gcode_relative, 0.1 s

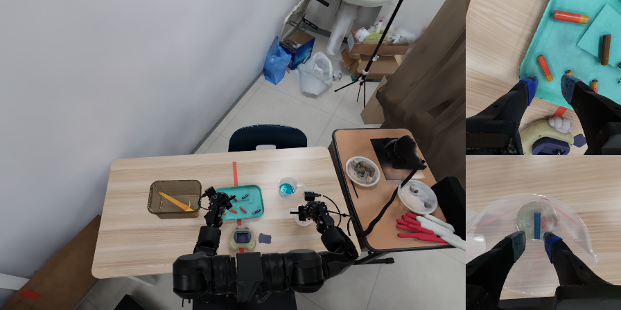R 289 -307 52, 20 -1 -98, -7 -100 0, 21. L 339 79 47, 19 -4 -98, 51 -85 14, 28. Camera -109 45 1244, 53 -2 -85, -4 -100 0

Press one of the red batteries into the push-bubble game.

T1 G91 G1 X0.0 Y0.0 Z0.0 A0.0 B0.0 C0.0 S21.6
T2 G91 G1 X-1.2 Y-0.1 Z-9.6 A0.0 B0.0 C0.0 S29.2
